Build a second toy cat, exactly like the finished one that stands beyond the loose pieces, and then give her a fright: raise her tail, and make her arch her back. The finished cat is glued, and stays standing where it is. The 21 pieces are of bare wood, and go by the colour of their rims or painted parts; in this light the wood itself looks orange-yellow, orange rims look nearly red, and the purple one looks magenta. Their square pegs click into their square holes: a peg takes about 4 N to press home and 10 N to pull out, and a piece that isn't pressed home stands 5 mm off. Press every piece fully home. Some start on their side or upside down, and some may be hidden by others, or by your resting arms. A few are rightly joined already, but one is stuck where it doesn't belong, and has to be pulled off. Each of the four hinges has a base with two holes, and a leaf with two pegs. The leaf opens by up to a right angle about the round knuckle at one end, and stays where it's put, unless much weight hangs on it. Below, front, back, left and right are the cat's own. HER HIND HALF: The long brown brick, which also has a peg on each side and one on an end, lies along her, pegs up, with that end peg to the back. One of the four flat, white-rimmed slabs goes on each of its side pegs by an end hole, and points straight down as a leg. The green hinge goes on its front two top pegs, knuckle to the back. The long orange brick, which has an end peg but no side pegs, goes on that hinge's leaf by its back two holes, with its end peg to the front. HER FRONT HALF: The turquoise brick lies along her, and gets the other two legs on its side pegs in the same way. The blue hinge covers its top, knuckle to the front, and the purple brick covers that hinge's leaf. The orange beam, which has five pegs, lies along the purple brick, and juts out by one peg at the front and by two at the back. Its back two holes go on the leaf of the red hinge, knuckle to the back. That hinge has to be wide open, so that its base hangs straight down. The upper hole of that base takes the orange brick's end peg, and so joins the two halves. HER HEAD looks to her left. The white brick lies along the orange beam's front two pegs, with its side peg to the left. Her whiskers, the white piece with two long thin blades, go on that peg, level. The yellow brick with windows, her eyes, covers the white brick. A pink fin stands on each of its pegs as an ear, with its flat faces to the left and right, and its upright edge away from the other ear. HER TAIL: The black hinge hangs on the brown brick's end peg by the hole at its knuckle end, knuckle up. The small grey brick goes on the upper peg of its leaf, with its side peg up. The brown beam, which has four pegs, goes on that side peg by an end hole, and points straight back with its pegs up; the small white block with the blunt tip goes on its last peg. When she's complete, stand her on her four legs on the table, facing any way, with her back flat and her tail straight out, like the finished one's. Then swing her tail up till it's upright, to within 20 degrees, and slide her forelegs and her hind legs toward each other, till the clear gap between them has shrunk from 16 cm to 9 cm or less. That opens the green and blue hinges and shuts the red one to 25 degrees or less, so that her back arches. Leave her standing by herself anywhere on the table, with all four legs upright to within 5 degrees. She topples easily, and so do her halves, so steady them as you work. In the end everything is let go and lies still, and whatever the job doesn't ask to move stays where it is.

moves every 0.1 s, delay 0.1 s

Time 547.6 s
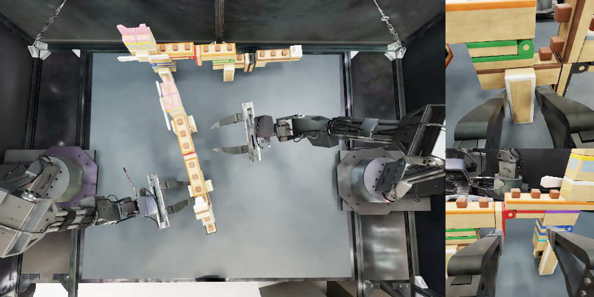C583 R492677277401507488487491599049 L481701238594518529529503404031

R496517510497498500500
R496518510497498500500
R496518510497498499500
R496517509497497499500
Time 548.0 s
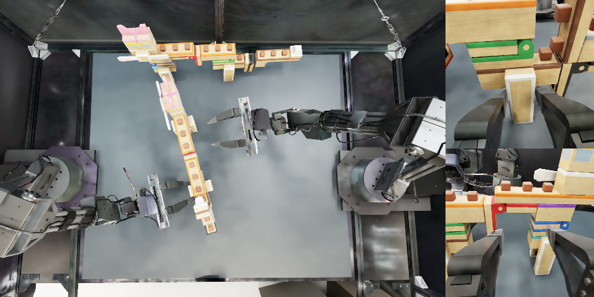C583 R490681282401505485485492599049 L481701238594518529529503404031

R496517510497497500500
R497515507498498500500
R498516506498498499500
R499516506497497499500
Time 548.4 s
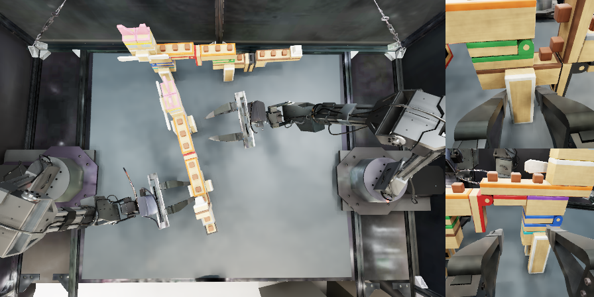C583 R488684286402503483483494598049 L481701238594518529529503404031

R500518508497497499500
R500518509497498500500
R500518509497498500500
R500517507497497499500
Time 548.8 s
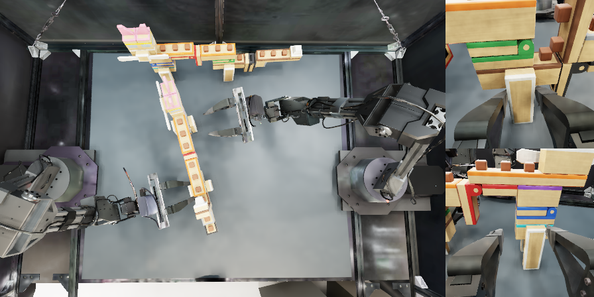C583 R488688289402502481480495598049 L481701238594518529529503404031

R501516506497498499500
R501513502497498499500
R501512501497498499500
R501512501498498499500
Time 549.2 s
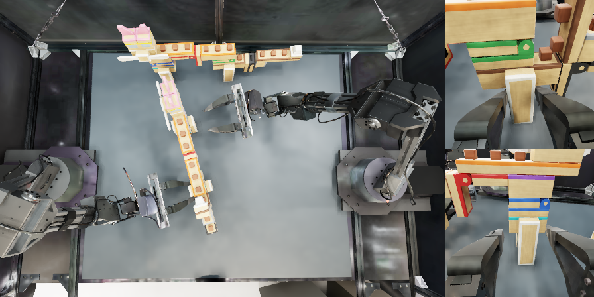C583 R488691292402501479479497598049 L481701238594518529529503404031

R501513503
R501513503497499499500
R501512502497499499500
R502512501497498499500
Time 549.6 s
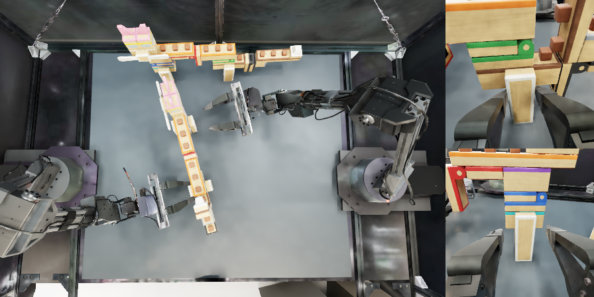C583 R488694294403501477477498597049 L481701238594518529529503404031

R502511501
R502511501
R501510500
R501510499498499499500
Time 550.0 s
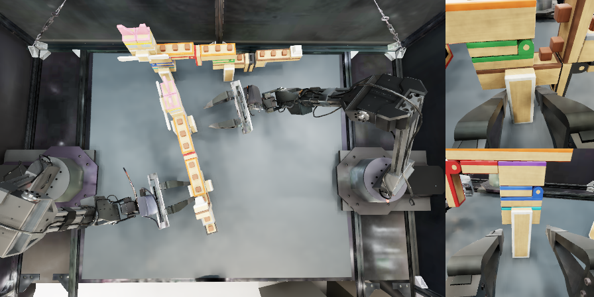C583 R488695296403500476476499597049 L481701238594518529529503404031

R501508498
R500507497
R499506496
R498506496
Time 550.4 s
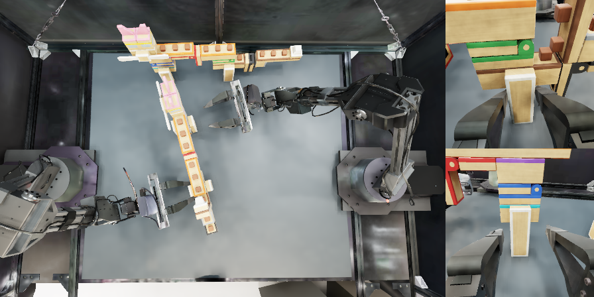C583 R488696296403500476476499597049 L481701238594518529529503404031

R497506496
R497507495
R496507494
R496507492
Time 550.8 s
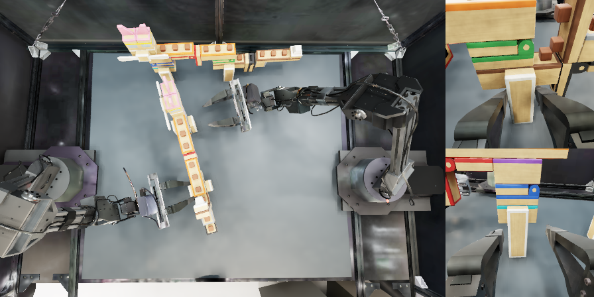C583 R487696297403499477477499597049 L481701238594518529529503404031

R495506492
R495507492
R495507492
R497506492
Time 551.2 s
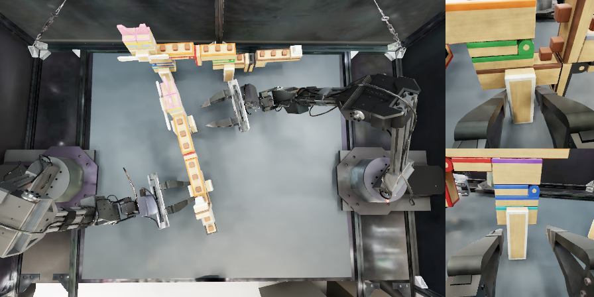C583 R486696297403499477477499597049 L481701238594518529529503404031

R498507492
R499506493
R499506493
R499506493
R499506493
R500505494
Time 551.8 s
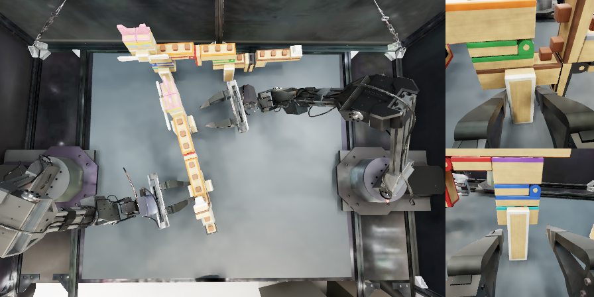C583 R485697296403500476476499597049 L481701238594518529529503404031

R500504496
R501502499
R501502499
R501502499
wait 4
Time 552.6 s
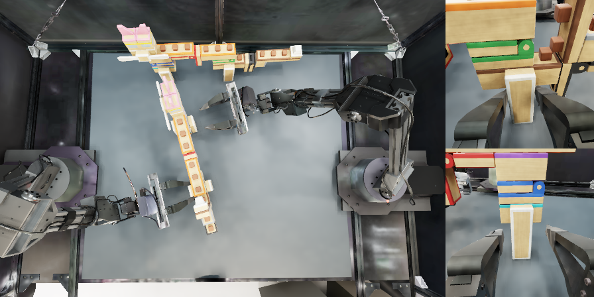C583 R485698295403500476476500597049 L481701238594518529529503404031

hold
R497500498
R494500497499499500500
R493499498
R491498499
R491496501
R491496501
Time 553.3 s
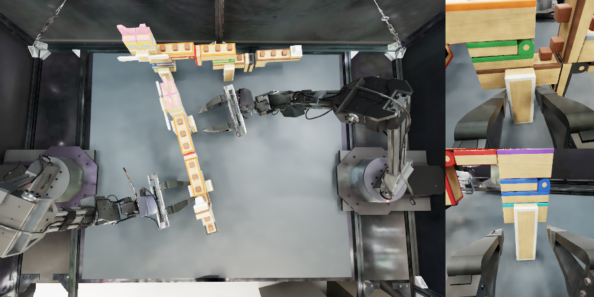C583 R483699293403501475475502597049 L481701238594518529529503404031

R492497502
R493497502
R493496502
R493495502
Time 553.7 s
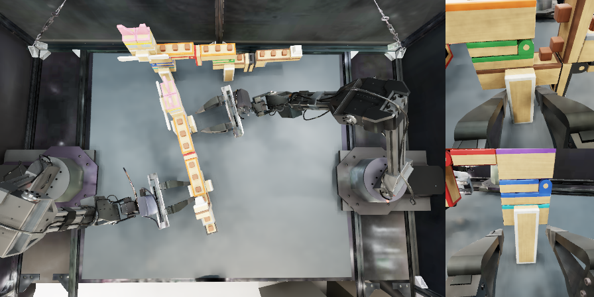C583 R482699293403501475475502597049 L481701238594518529529503404031

R493496502
R493496502
R493496503
R493496502
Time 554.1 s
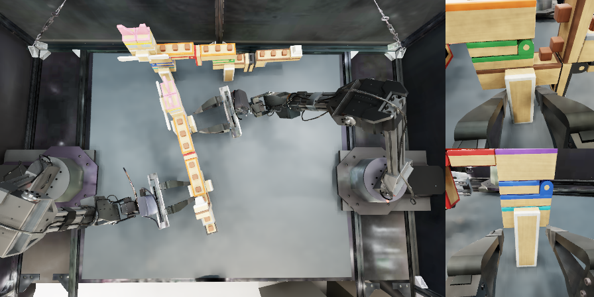C583 R480699292403501475475502597049 L481701238594518529529503404031

R494496502
R494496502
R494496503
R494496502
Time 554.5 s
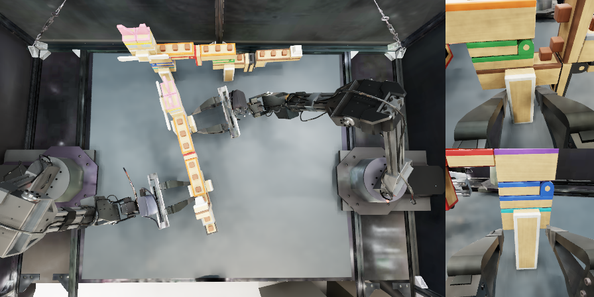C583 R479699292403501475475502597049 L481701238594518529529503404031

R494495502
R493495501
R493496502
R494496502
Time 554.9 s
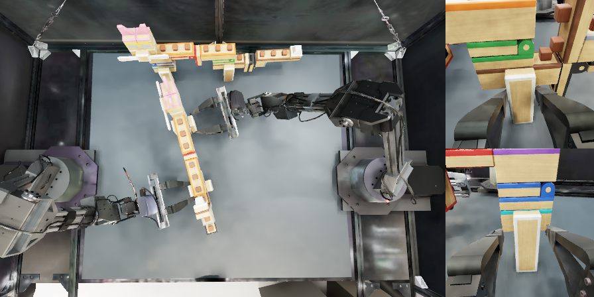C583 R478699292403501475475502597049 L481701238594518529529503404031

R495495503
R496495503
R496495503
R497495503
R497495503
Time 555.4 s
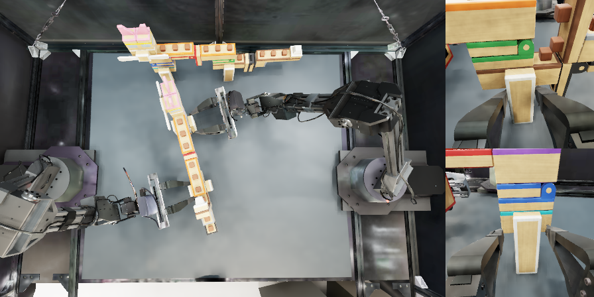C583 R477699292403501475475502597049 L481701238594518529529503404031

R497496502
R498497502
R499498501
hold
